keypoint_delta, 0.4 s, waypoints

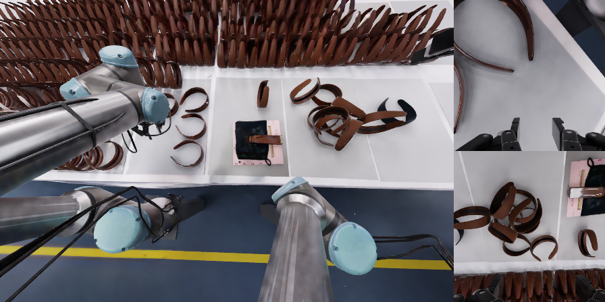R 391 213 241, 4 88 47, -100 0 8, 87. L -338 558 256, -15 94 -29, -69 -31 -65, 42. Camera 644, -3 95 30, 100 3 0

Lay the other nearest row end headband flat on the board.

R500500500505500500496500500 L470471424415454522382474526
